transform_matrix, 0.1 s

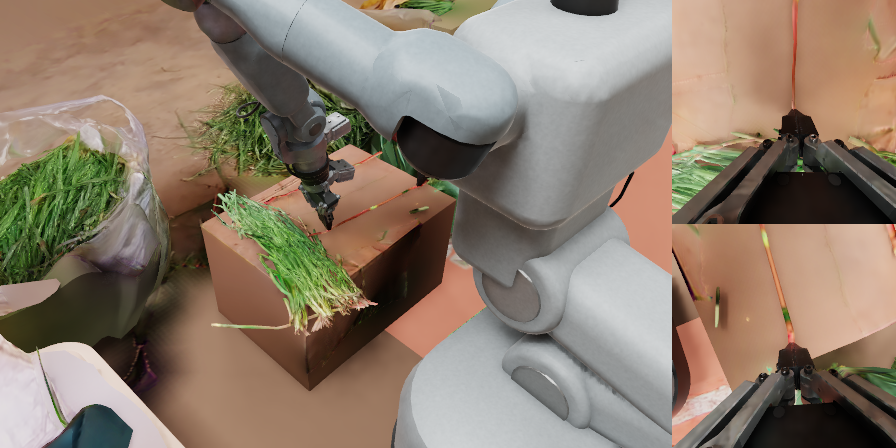R 352 -166 277, 12 30 -95, 97 -24 5, 1. L 365 88 278, -1 -22 -98, -100 2 0, 1. Camera -327 644 1048, 58 -49 -65, -64 -77 0
right matrix: 0.210 0.970 0.121 0.352 0.923 -0.237 0.304 -0.166 0.323 0.047 -0.945 0.277; gripper: 0.001
left matrix: -0.020 -1.000 -0.006 0.365 -0.976 0.021 -0.215 0.088 0.216 0.002 -0.976 0.278; gripper: 0.001

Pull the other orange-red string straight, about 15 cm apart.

right matrix: 0.211 0.970 0.122 0.353 0.923 -0.238 0.301 -0.167 0.321 0.049 -0.946 0.276; gripper: 0.028
left matrix: -0.022 -1.000 -0.006 0.366 -0.976 0.022 -0.217 0.088 0.217 0.001 -0.976 0.278; gripper: 0.020
